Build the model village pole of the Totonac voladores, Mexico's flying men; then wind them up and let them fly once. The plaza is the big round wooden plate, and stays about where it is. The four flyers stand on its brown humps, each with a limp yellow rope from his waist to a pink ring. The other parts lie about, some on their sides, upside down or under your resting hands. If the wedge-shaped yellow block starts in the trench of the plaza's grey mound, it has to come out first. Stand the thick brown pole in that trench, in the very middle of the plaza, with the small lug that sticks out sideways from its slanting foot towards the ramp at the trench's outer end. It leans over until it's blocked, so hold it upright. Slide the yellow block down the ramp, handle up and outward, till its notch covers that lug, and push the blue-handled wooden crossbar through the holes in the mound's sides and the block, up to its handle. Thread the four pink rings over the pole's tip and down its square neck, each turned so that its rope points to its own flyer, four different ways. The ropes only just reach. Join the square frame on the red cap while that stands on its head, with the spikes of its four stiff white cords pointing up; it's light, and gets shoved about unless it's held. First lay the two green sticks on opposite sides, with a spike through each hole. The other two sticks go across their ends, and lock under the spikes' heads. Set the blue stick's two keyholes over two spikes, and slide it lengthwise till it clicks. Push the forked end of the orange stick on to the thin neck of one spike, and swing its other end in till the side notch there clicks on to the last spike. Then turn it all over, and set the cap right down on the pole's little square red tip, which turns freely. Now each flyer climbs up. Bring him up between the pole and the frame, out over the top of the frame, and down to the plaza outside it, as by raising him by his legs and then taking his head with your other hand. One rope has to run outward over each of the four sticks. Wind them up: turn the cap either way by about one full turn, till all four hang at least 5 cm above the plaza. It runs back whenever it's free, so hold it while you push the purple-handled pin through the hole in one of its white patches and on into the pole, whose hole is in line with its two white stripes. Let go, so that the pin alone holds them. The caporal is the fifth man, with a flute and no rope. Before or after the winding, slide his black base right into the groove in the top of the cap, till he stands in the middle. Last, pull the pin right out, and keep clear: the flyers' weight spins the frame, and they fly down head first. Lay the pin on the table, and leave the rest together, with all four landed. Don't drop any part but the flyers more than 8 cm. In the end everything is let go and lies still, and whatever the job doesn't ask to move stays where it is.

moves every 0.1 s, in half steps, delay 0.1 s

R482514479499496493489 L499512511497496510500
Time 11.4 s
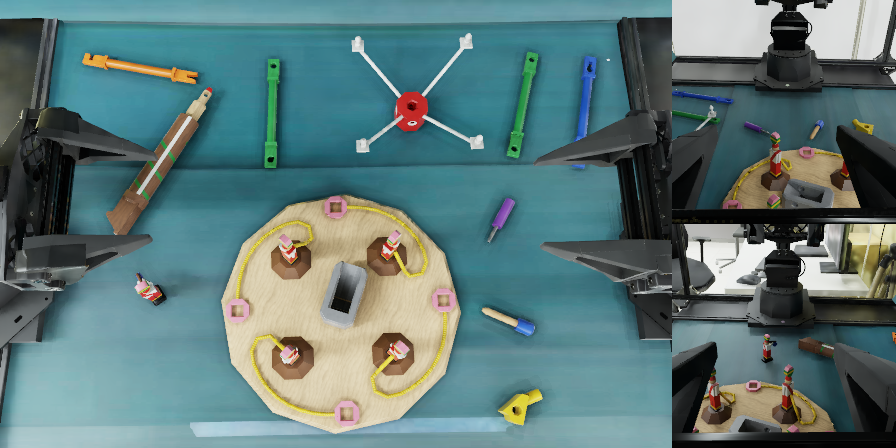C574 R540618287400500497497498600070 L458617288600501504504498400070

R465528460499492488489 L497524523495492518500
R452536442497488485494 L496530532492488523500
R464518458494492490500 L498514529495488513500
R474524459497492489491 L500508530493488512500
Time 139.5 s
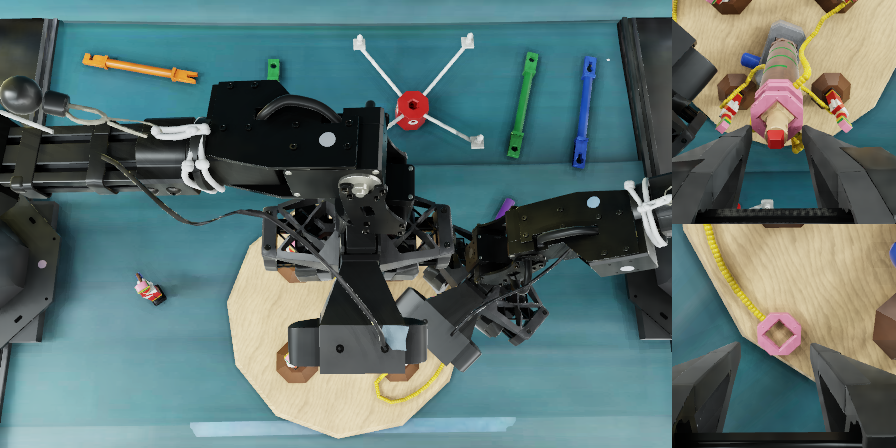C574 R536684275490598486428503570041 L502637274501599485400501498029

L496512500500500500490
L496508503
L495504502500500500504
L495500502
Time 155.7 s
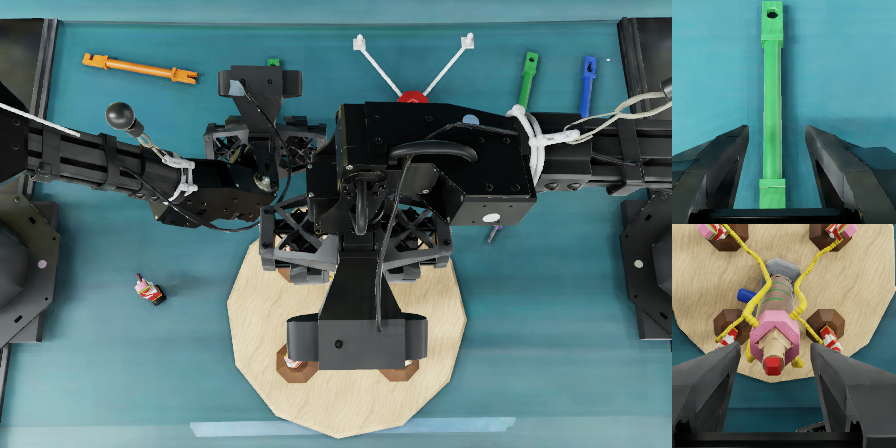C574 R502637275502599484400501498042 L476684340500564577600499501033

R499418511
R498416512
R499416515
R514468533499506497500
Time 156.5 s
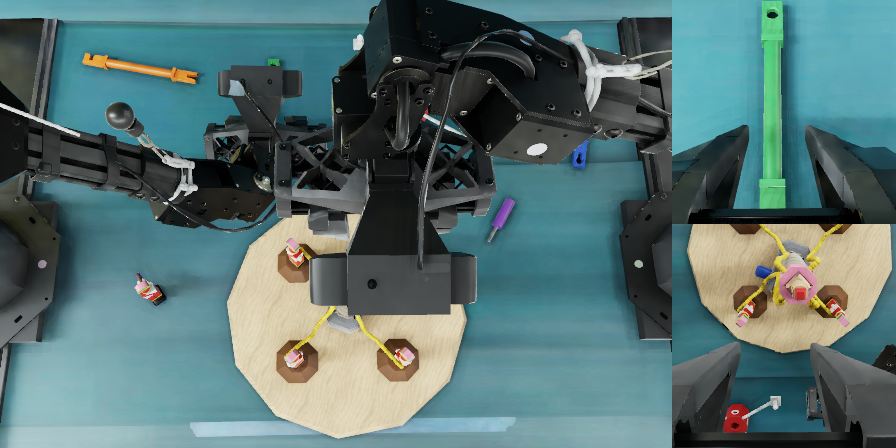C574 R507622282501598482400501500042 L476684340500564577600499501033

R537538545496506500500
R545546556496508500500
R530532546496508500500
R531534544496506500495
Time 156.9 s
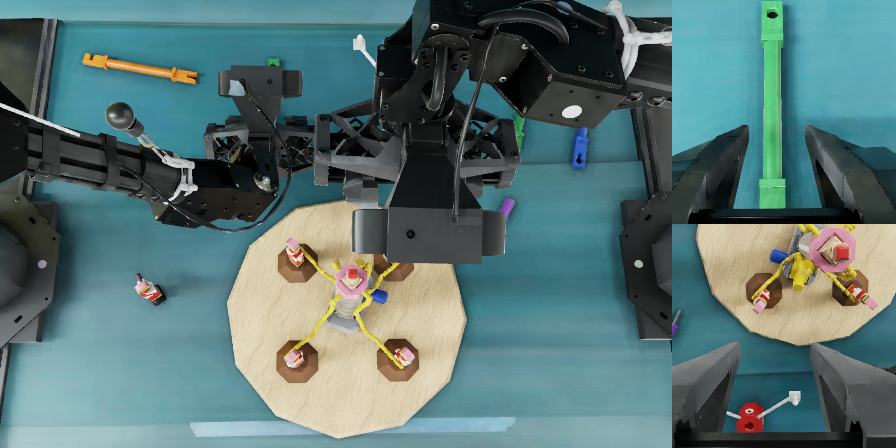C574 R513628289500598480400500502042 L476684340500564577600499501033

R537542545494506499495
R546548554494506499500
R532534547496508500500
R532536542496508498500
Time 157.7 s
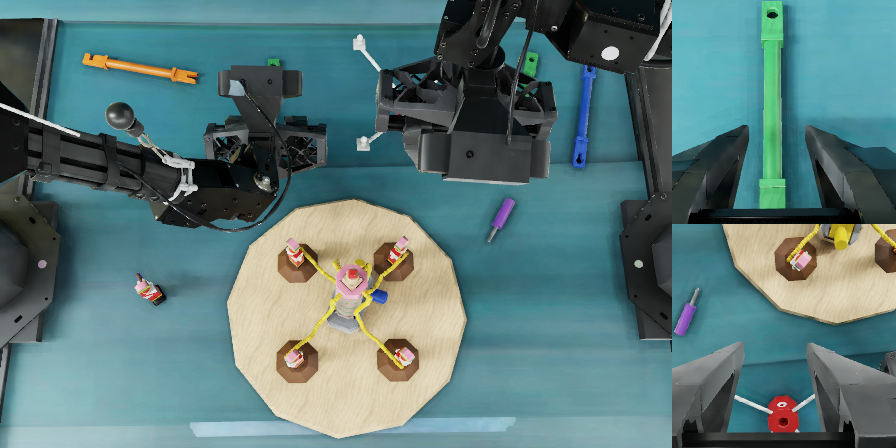C574 R525640304498597475400499507037 L476684340500564577600499501033

R538544543494506499500
R546552554492508498500
R533538543495508497500
R534540539495506497495
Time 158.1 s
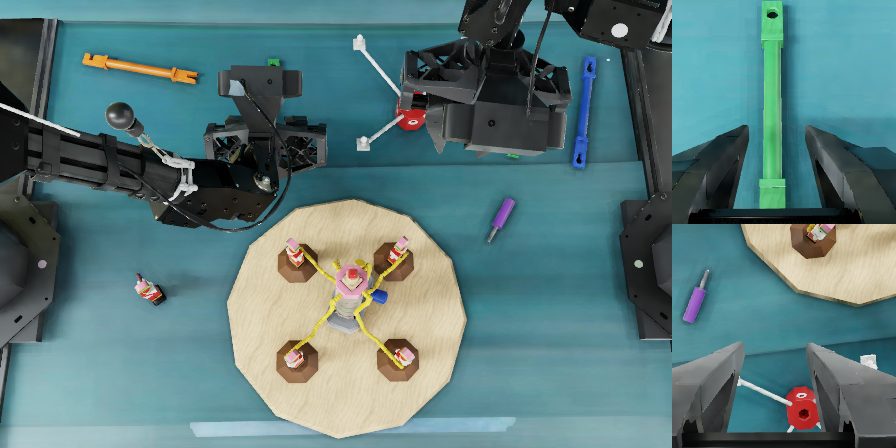C574 R531646311496596472401499510037 L476684340500564577600499501033

R539544542494504499495
R547552555492508498500
R535540544495508497500
R535540540495508497500
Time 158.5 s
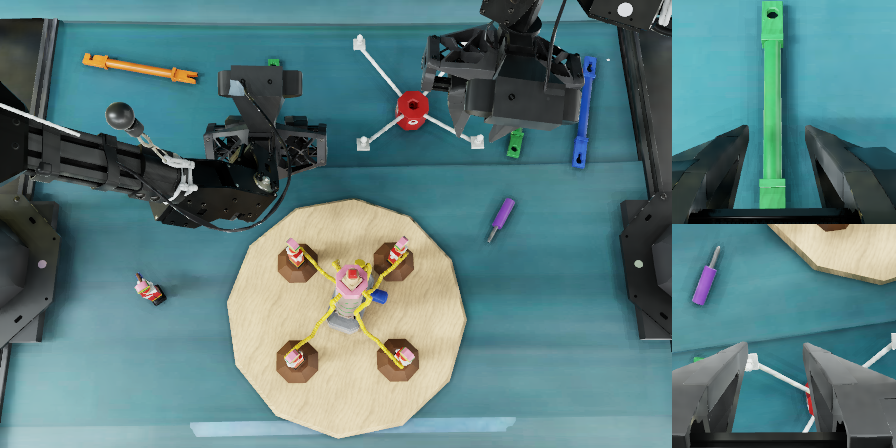C574 R537652319495595470401498512032 L476684340500564577600499501033

R540546540493506496500
R549554552491508495500
R537544541493508496500
R536548538491508495500
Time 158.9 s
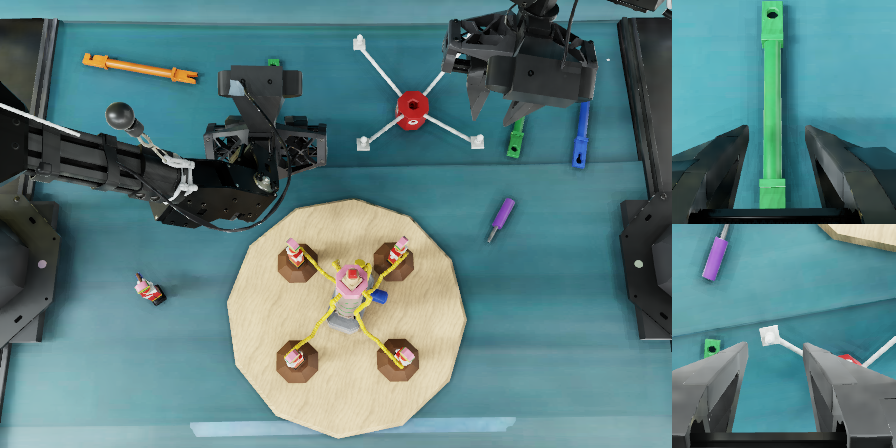C574 R543657326493595469401498515032 L476684340500564577600499501033

R540556540491506495500
R549562552488508496500
R541548538491508495500
R539548537491508495500
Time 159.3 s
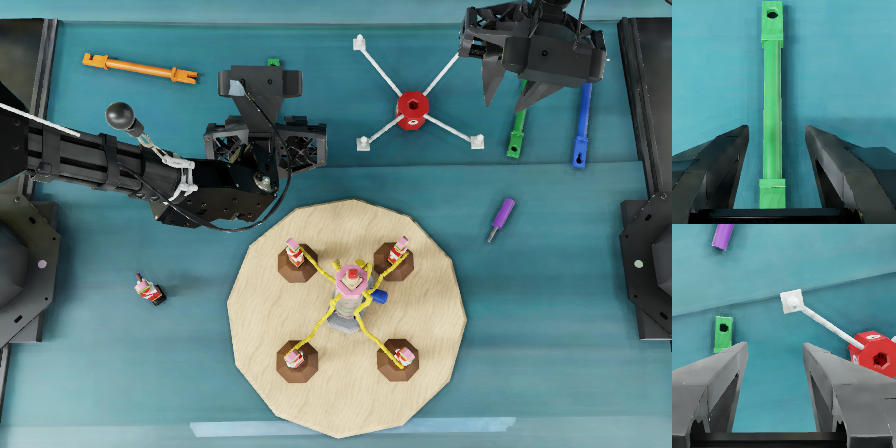C574 R549663334492594467402498518032 L476684340500564577600499501033

R543554539491504495500
R551562548488506496500
R542548536489508494500
R538548530489508494500
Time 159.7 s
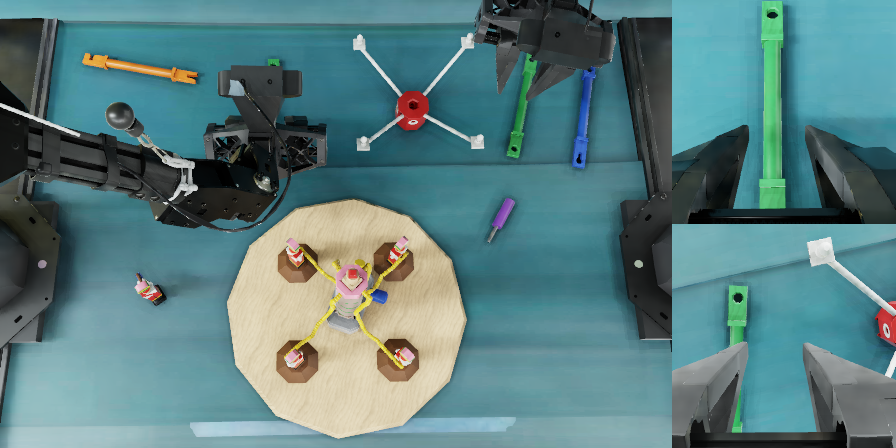C574 R555670341491593465402498520032 L476684340500564577600499501033

R535548528491504495500
R537548529490504497500
R536544526491506495500
R529536518493504496500
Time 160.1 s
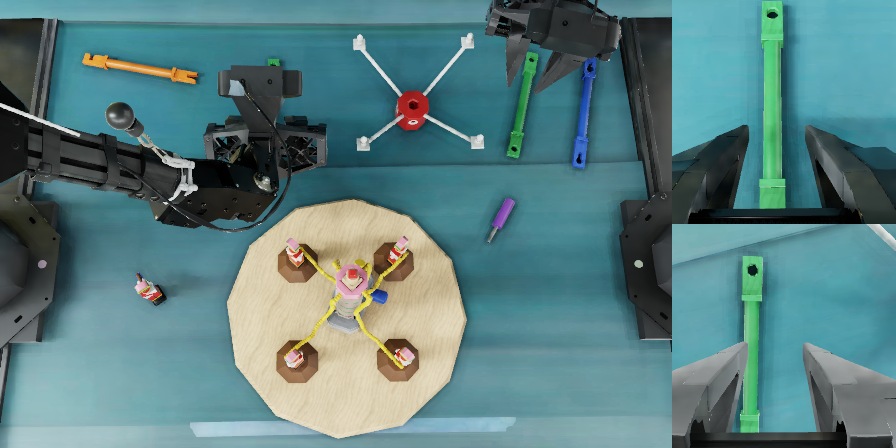C574 R560675346490592462403499522032 L476684340500564577600499501033

R519534510495502497500
R516534504495502497500
R514534499493502496500
R515534494493502496500
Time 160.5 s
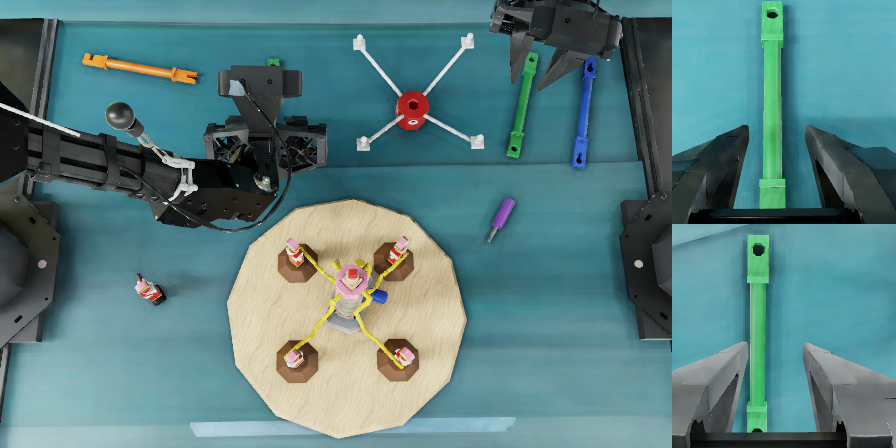C574 R562679349490592462403498523032 L476684340500564577600499501033

R515534494493504496500
R514534496493502496500
R515532494493502496500
R513526493493502496500
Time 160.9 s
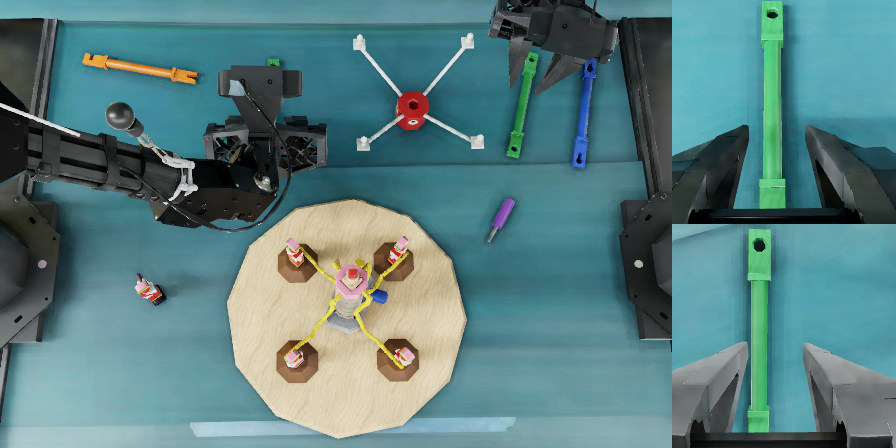C574 R563682349490592462403499524032 L476684340500564577600499501033

R513520493493502496500
R511518492493502496500
R511518492493502496500
R511516492493502496500
R511518492493502496500
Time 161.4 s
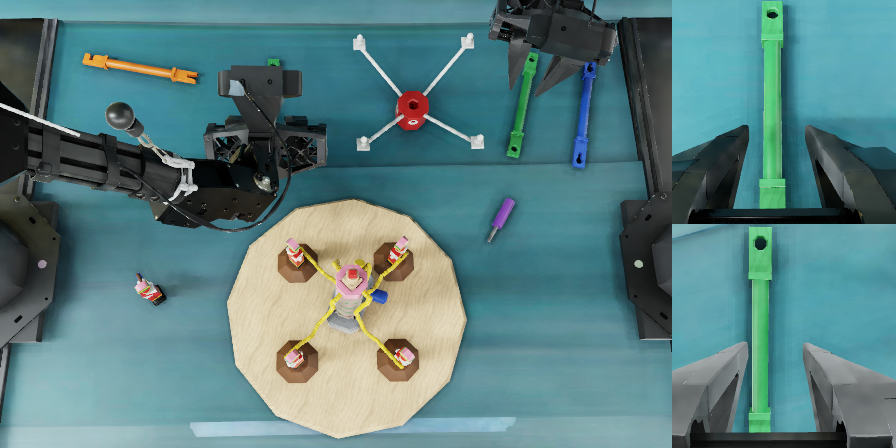C574 R563683349490592461403499524032 L476684340500564577600499501033

R510512494
R505506496
hold
hold
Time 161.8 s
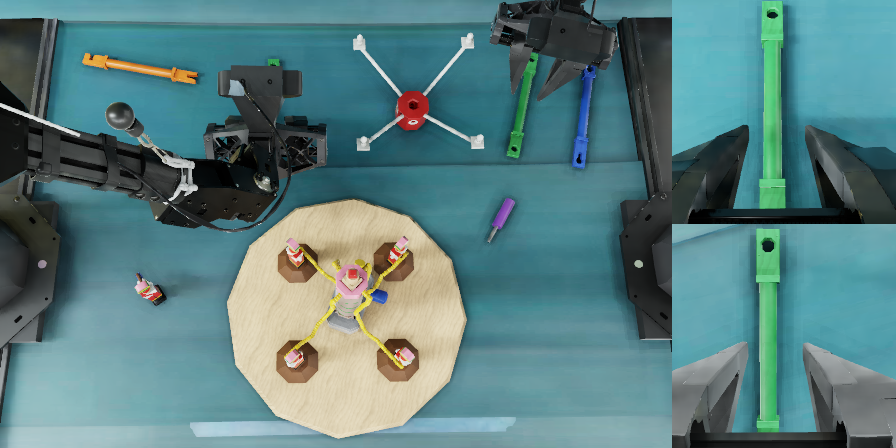C574 R564684348491591459403501525032 L476684340500564577600499501033

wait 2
R506506494
R511514488500502500500
R506524485
R499530486
R494532485
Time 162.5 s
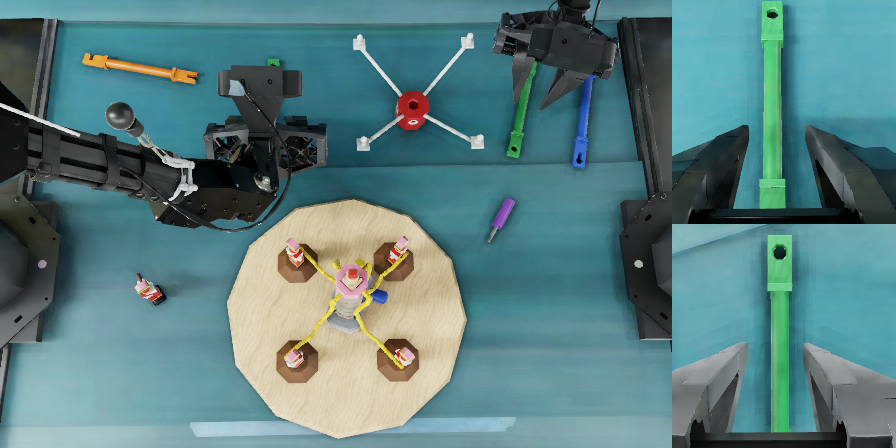C574 R566688346491591459403502526032 L476684340500564577600499501033

R492532485
R491524486
R492516489
R493510492
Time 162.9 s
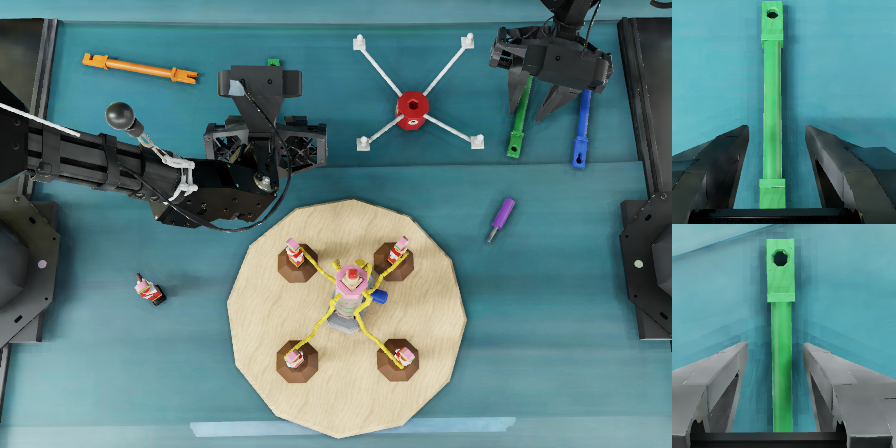C574 R565692344490591459404501526032 L476684340500564577600499501033

R494506494
R496504495
R494502494
R496502495
R494502494
R494502494502498501473
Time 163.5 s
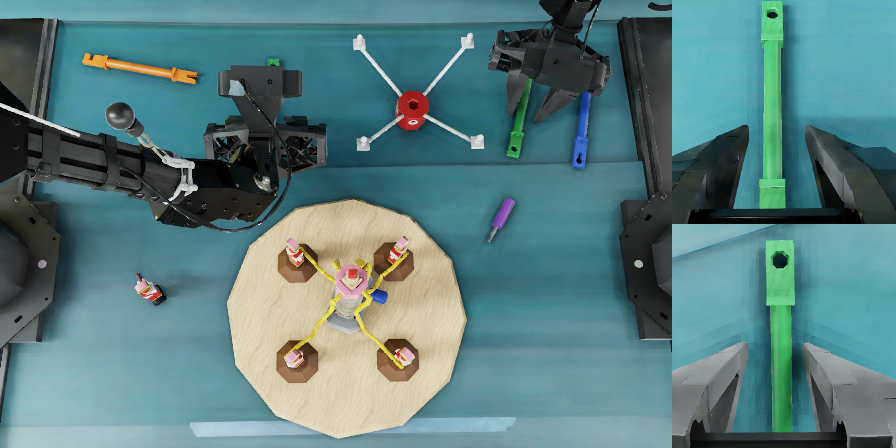C574 R565693344490591459404501527032 L476684340500564577600499501033

R496502495502498501473
R495502497502498501486
R495502497502498501495
R495502497500500500495
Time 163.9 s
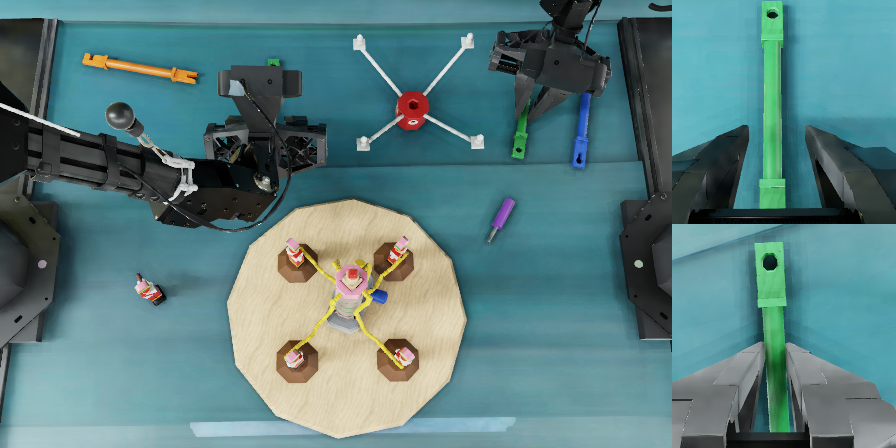C574 R565693344490591459404501526012 L476684340500564577600499501033

R494502499502500501495
R495502497
R495502497
R495482497
R494462499
R479446505507512499490
R461436518514528499490
R447432526518536501490
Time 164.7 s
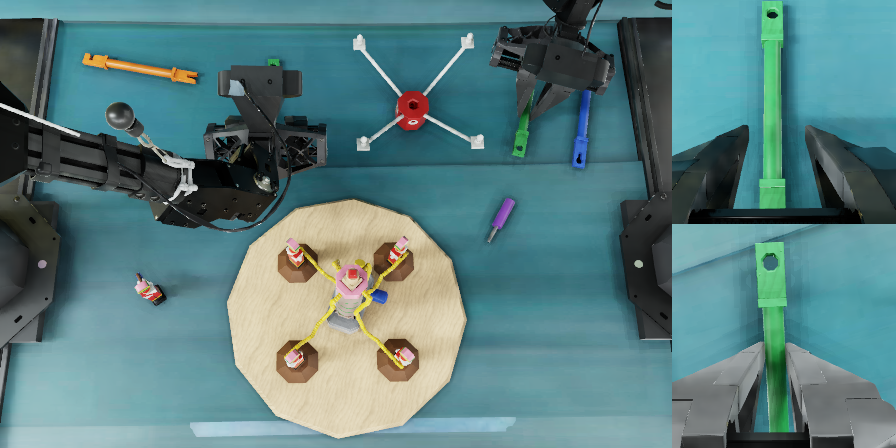C574 R564689343489591460405502531012 L476684340500564577600499501033

R443432526517538502490
R442432528516540504490
R444432529516540504490
R444430529514542508490
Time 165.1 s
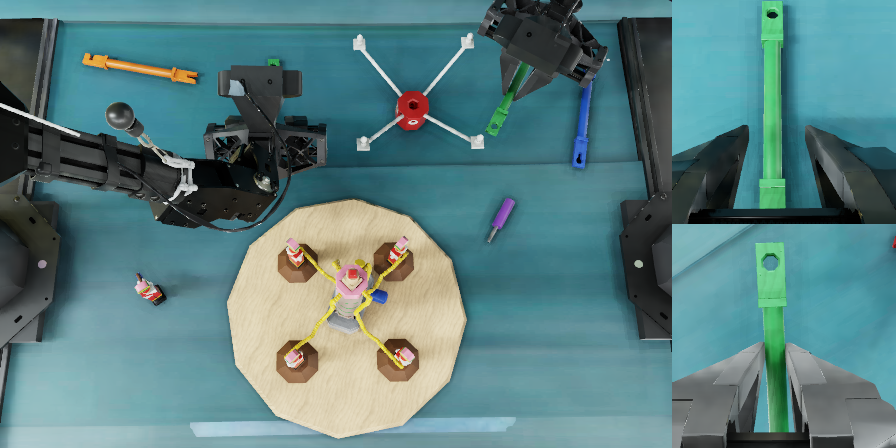C574 R556680347483594471416501554012 L476684340500564577600499501033

R442430528513540509490
R442430528512540511490
R441428529510540510490
R439434528508542511490
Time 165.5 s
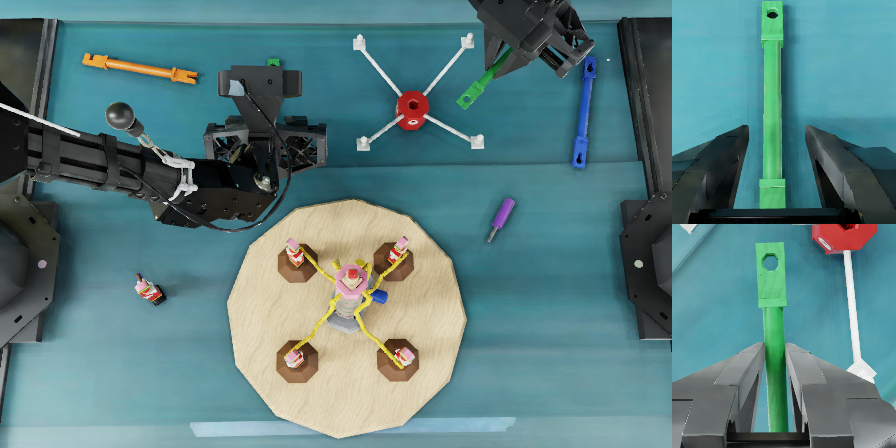C574 R548671350475595481432497574012 L476684340500564577600499501033

R436438529508542511490
R428452532503542511490
R426462532500540509490
R423474533495540509490
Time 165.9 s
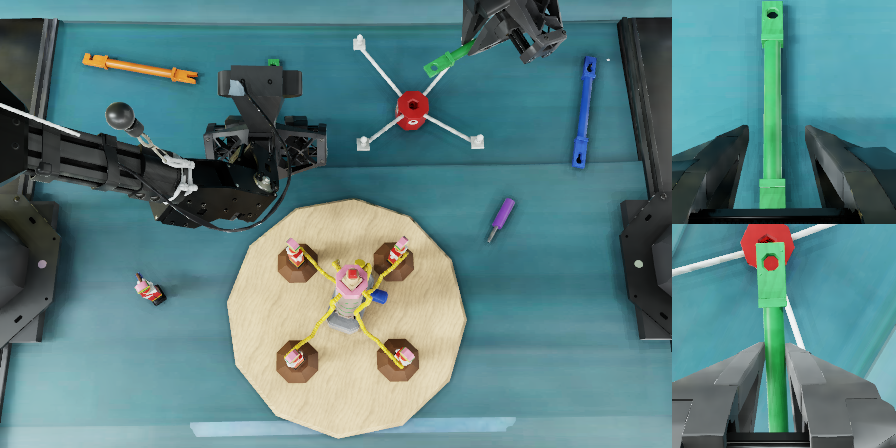C574 R539664354468594489455495589011 L476684340500564577600499501033

R423480533494540511490
R422478535494540511490
R423480533494538511490
R444480524497526510490
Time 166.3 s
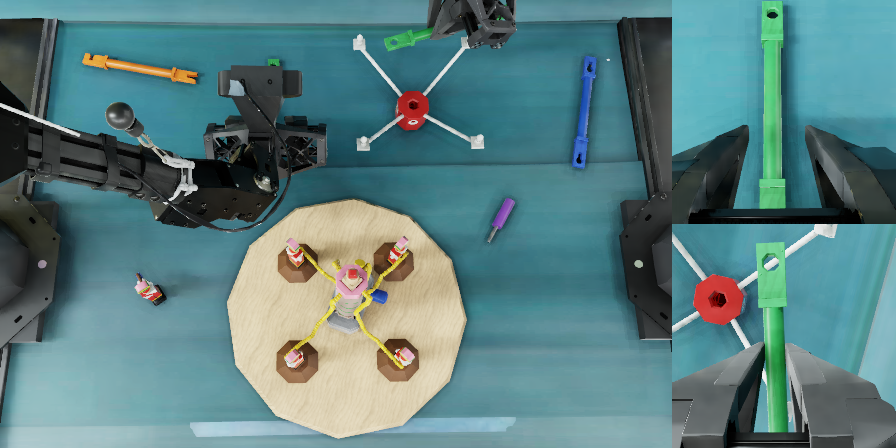C574 R527663359463593492479500598011 L476684340500564577600499501033

R454492518500520509490
R461500518500518509490
R461502518500516509490
R467496514501512507490
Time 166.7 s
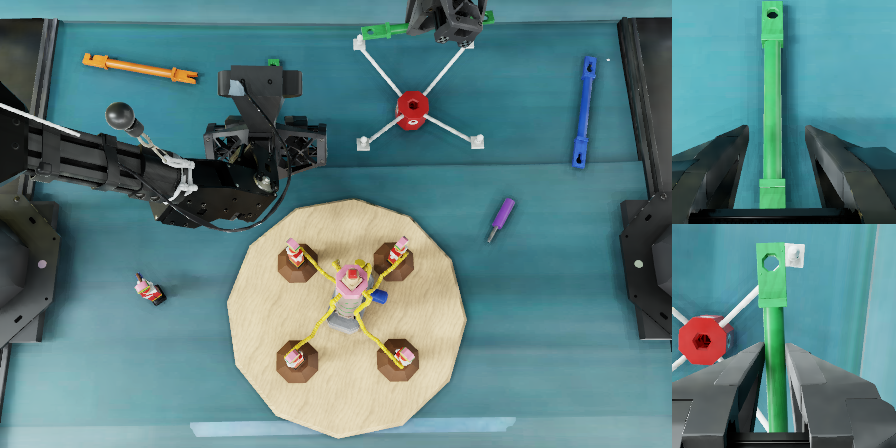C574 R521665361461592494492503600011 L476684340500564577600499501033

R474494511502508505490
R482496508503504506490
R485496508504502505490
R487498507504502505490
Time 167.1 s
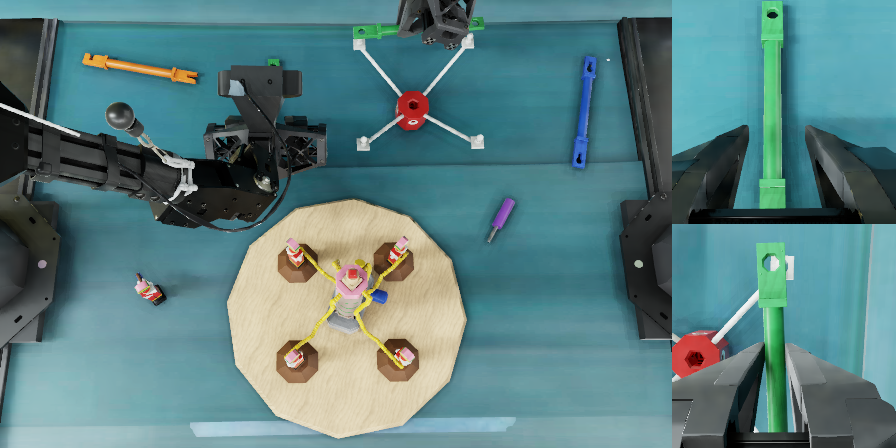C574 R519668362460591495496504600011 L476684340500564577600499501033

R489502503
R490504501
R490498501
R490492501
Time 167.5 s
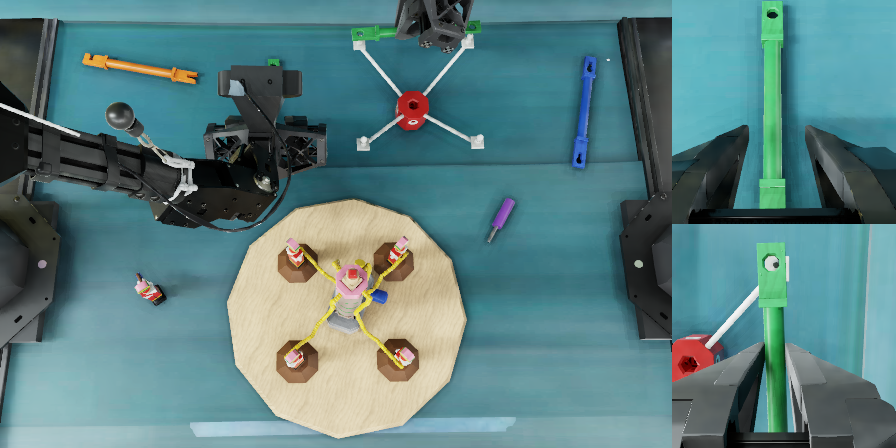C574 R519670363460591495497504600011 L476684340500564577600499501033

R490488501
R491488500
R491488500
R490488501
R493488501
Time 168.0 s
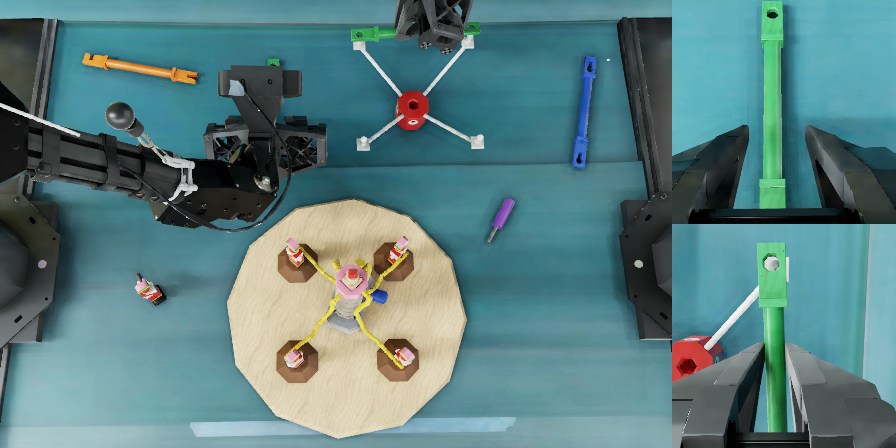C574 R519670363459591496497503600011 L476684340500564577600499501033

R495490502
R495492502
R496490503
R497492501
R498490504
R499492502
R497492501
R499492502
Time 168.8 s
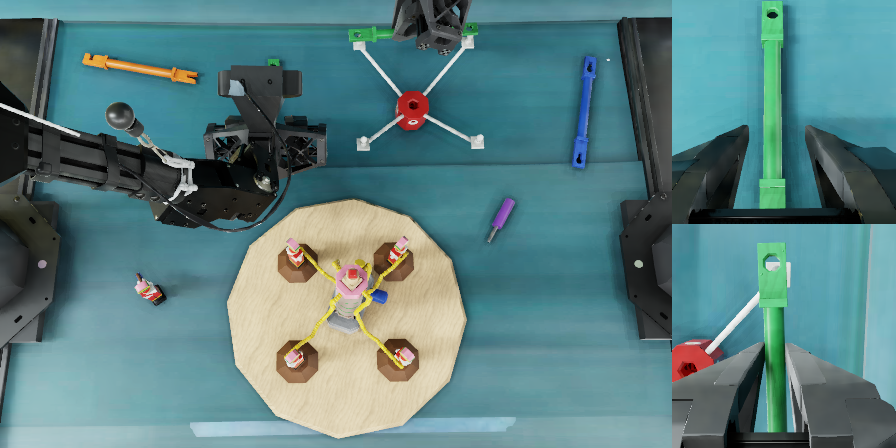C574 R518670363459591496496503600011 L476684340500564577600499501033

R499496502
hold
hold
hold
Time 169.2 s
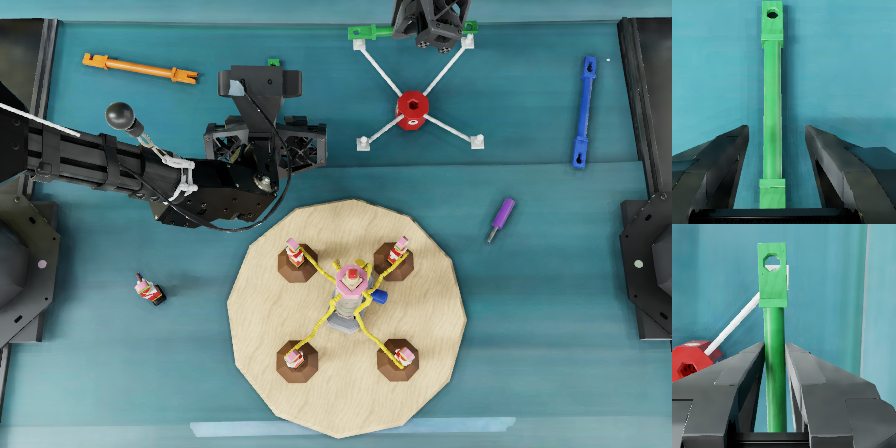C574 R518669363458591496496502600011 L476684340500564577600499501033

hold
R505504498500504500490
R510508499499508502490
R510508499500506500490
R509514496
R508518498
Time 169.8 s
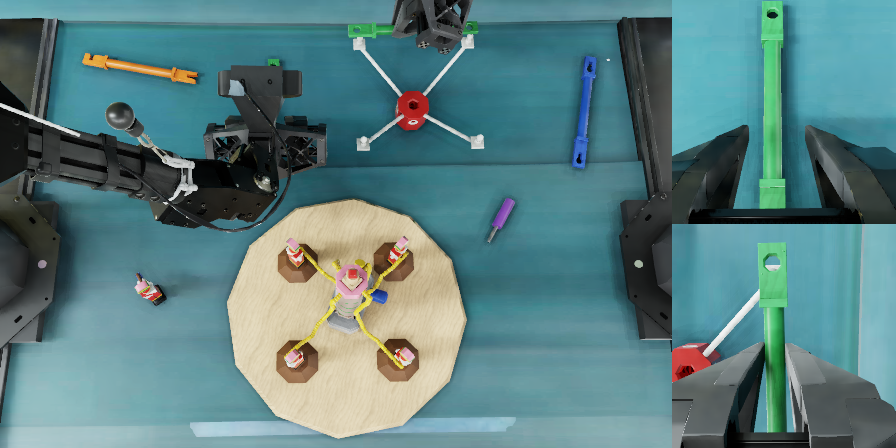C574 R518669363457590498498501600011 L476684340500564577600499501033

R508516498
R509516496
R506514497
R506512497
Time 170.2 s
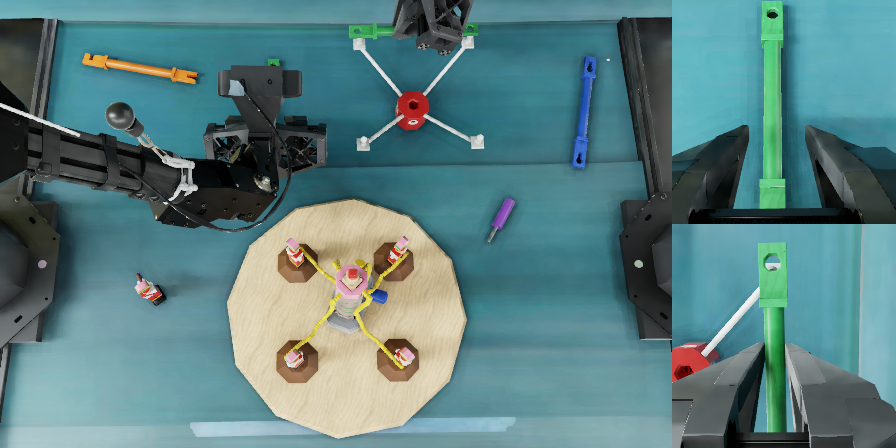C574 R518670363457590499499501600011 L476684340500564577600499501033

R506512497
R506512497
R506510497
R504506500
R502504501
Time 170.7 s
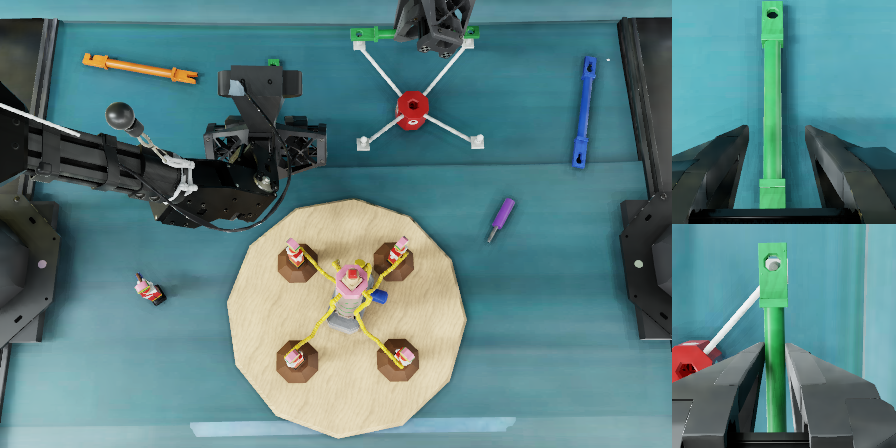C574 R519671363458591498499501600011 L476684340500564577600499501033

hold
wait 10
R502502501500500500517 L498514517500498500500
R502502501500500500517 L494528533
R502502501500500500513 L492536539
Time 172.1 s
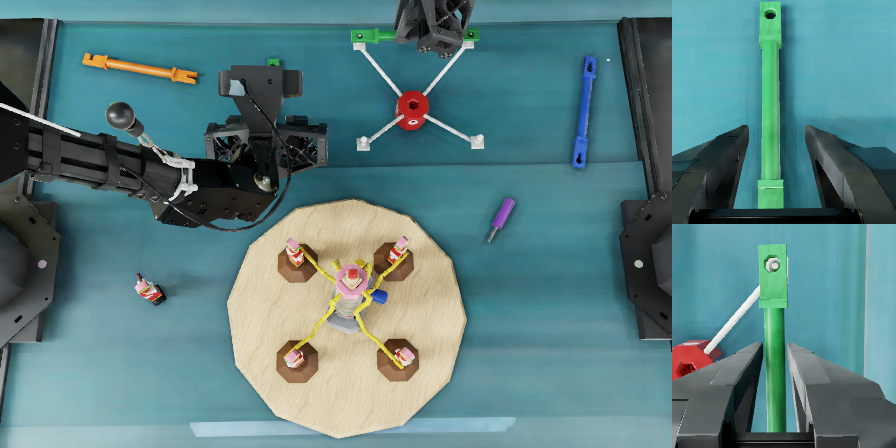C574 R519671363458591498499502600020 L477684341501564577600499500033

L491532538
R511472497 L496524525
R522446496 L498516517
R528430499 L501512512
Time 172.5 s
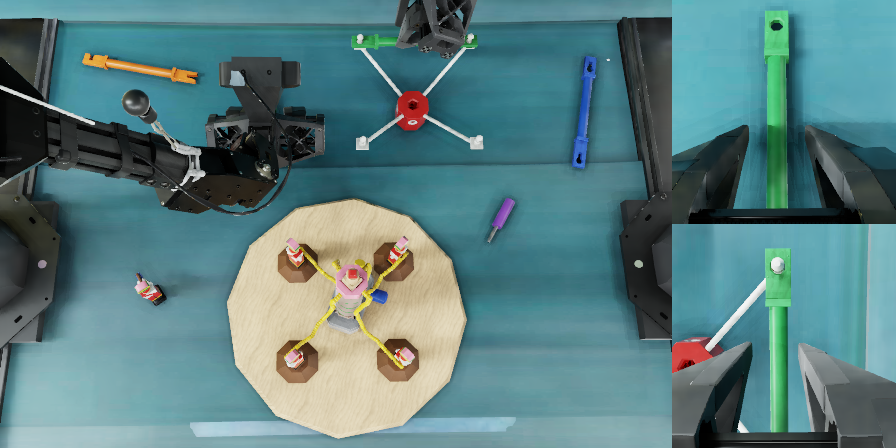C574 R520670362459591497499503600027 L475689346500564577600499501033

R546442491504482505500 L501510512
R562466481505468503500 L499510511
R548480483504474502500 L500508509
R551494478502474501500 L501506507
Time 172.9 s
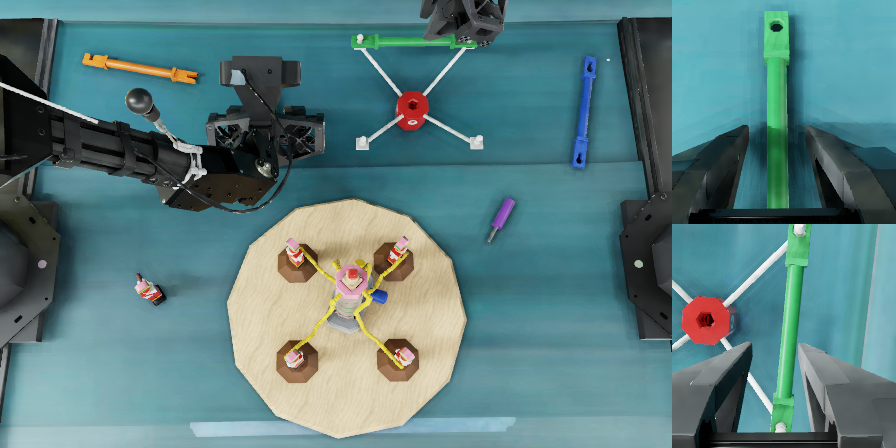C574 R528664361459591493488502599027 L475689347500564577600499501033

R558502468501464503500 L501506507
R545498476501472503500 L501506507
R551500478499474502500 L501504507
R559504471502464501500 L502504505
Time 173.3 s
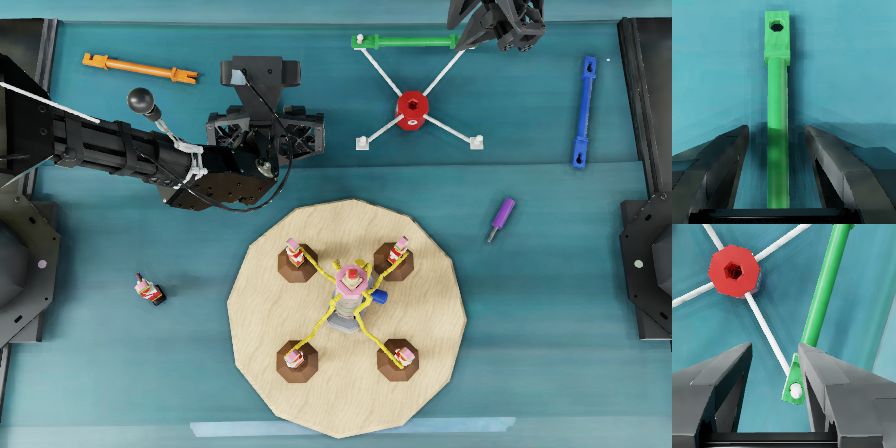C574 R537665357460591486470502595027 L475690347499564577600500501033

R544500474502472501500
R549502477500472500500 L502500501498500499473
R560506469500464500500 L502500501500500500473
R547504476500474500500 L499498502500498500486
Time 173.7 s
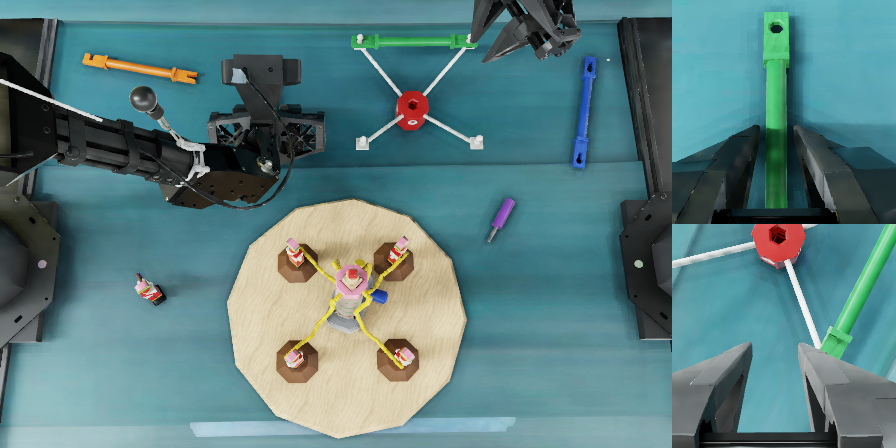C574 R546667353464591479452501587027 L475690348499564576600499502015

R552506476500474500500 L498500499500498500495
R562510470500464500500 L499500497500500500495
R548506474500472500500 L498500499499500502495
R553510478499472497500 L498480499
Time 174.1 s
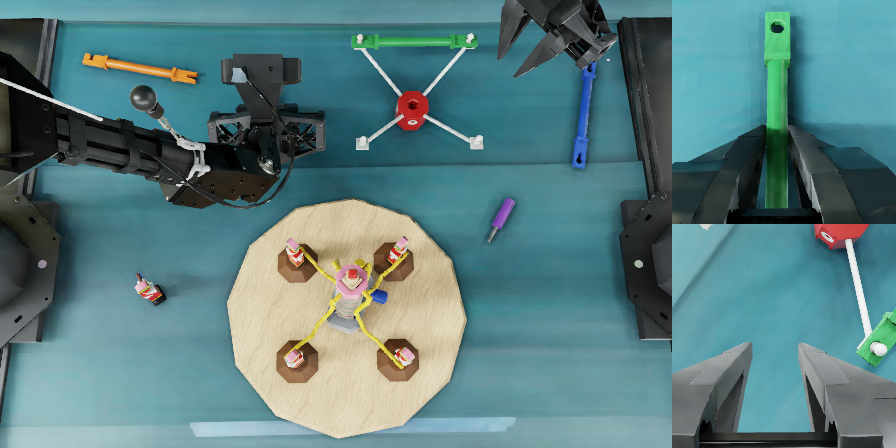C574 R555669349468591472436501577027 L475690348499565576600499502011

R563516475501462498500 L499460497
R578520478499456497500 L516450495502514492490
R583524486499456497500 L533448489505530482490
R582528492499456497500 L542456482507542483490
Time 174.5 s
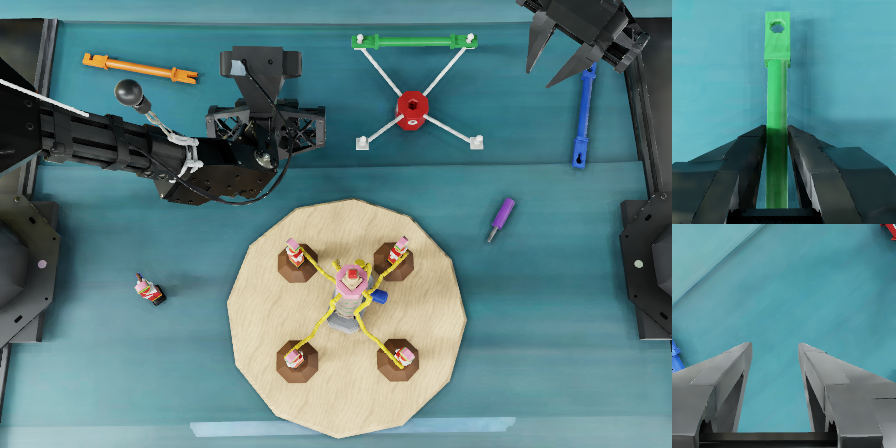C574 R566671347475591467420500560027 L477686347503564577600498498011

R581532498497454496500 L541460474507544483490
R556524498495470497500 L528472479504530488490
R556528498495472497500 L531470476503532490490
R562534499496464498500 L537466474502538488490
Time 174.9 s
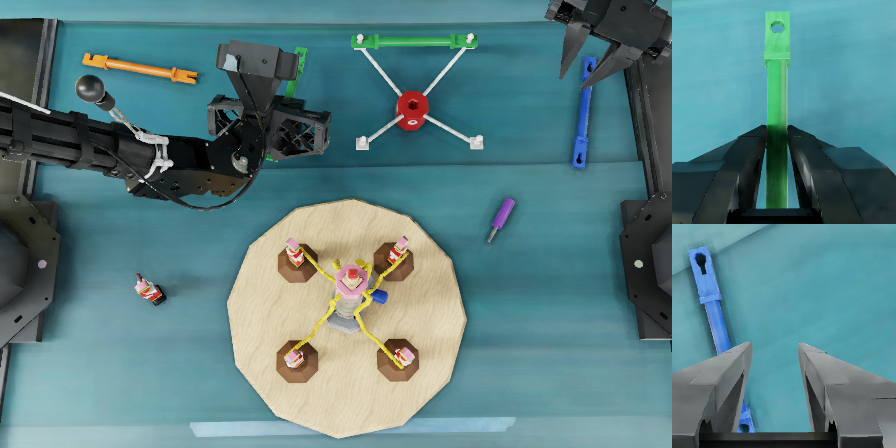C574 R577675348483591463408499540027 L483680345524561576597490477011

R551530498496472495500 L528472479501530489490
R541540488496480495500 L530470478501532489490
R530552478495480497500 L535464478501536489490
R523540483495486497500 L543456475500542487490
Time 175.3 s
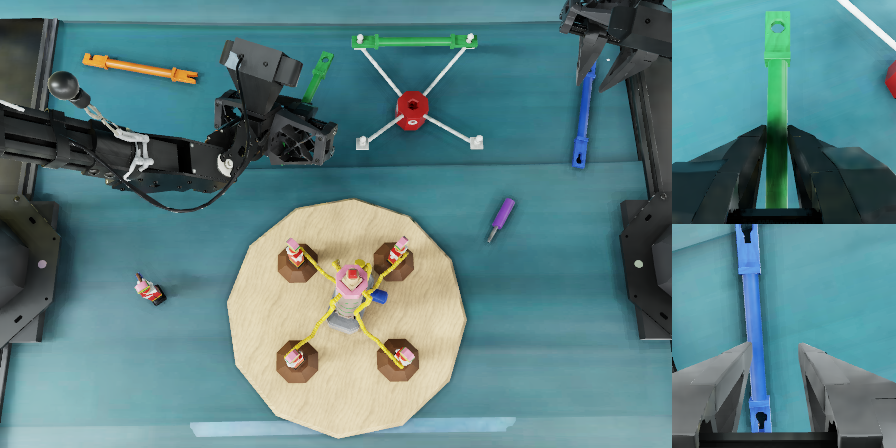C574 R585681349489592462403499525027 L489675341543558569590483459011

R514522487495494497500 L544452474499544488490
R508510489496496498500 L546452470501546494490
R507508488 L548450469503548495490
R506506489 L553446470504548497490
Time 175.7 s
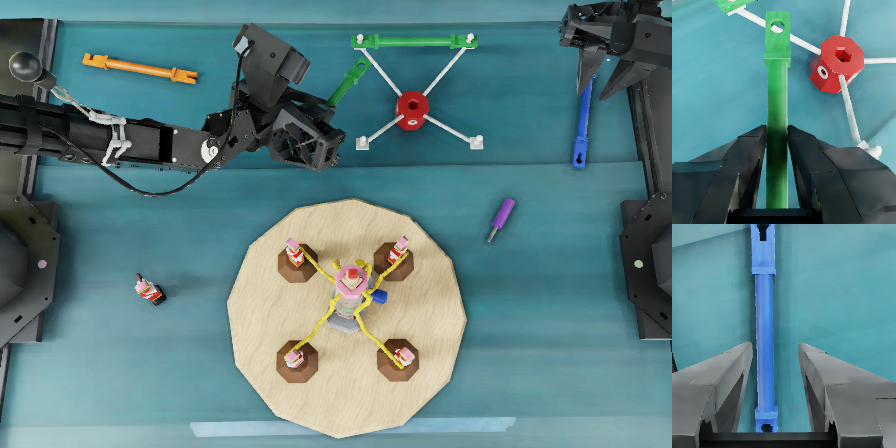C574 R586684348491592461402500522027 L497669337563555555574478437011

R506504489 L560440473506546501490
R504502493 L563434473508546502490
R503502495 L563432473511546501490
R502502496 L560432473512544502490
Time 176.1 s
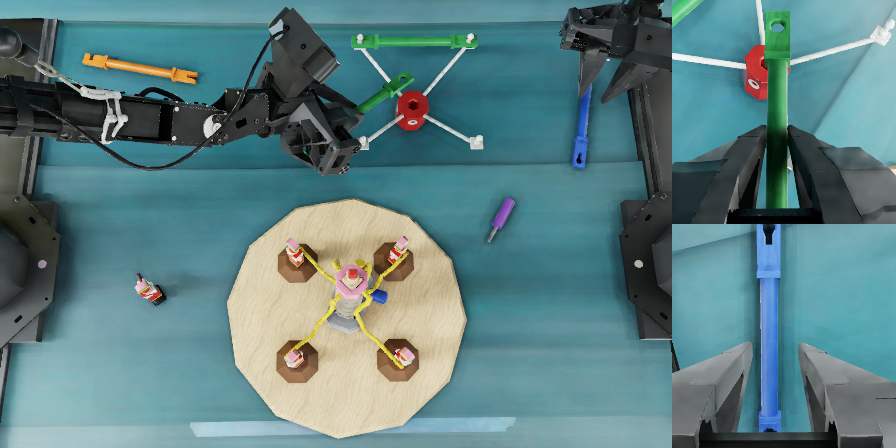C574 R587684347492591460402501521027 L507662331574556536554482418011

L557434474514544503490
L557446479514544503490
L558466481513542505490
L559498488509538509490
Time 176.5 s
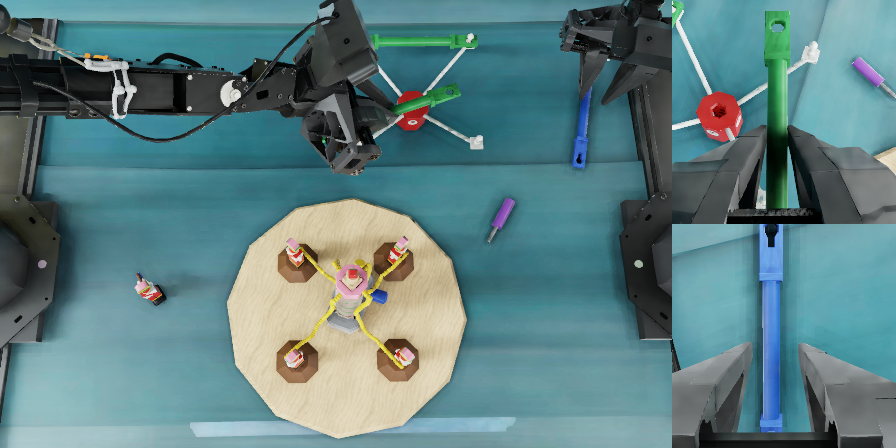C574 R587685346492591460402501521027 L516653326580556520529493404011

L559518496509536514490
L539516499508524511490
L528520499505518507490
L522522501504514505490
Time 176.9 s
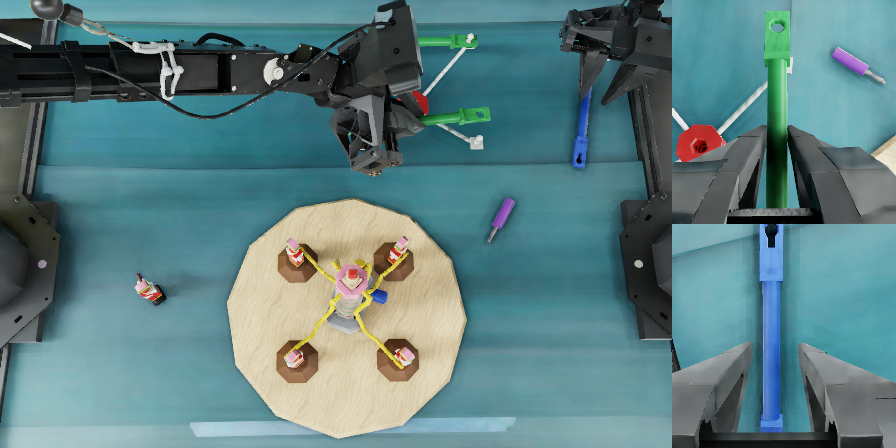C574 R587685346492591460402501521027 L524656325578562507510499400011

L522522501503512504490
L519518503501508503490
L514512503
L509508500
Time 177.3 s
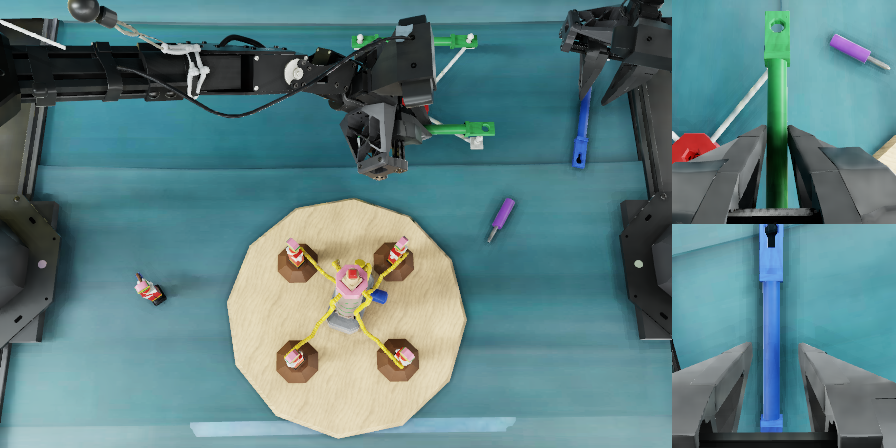C574 R587685346492591460402501521027 L527662325576565503503502400011

L506504501
L506504501
L504508502
L502508501
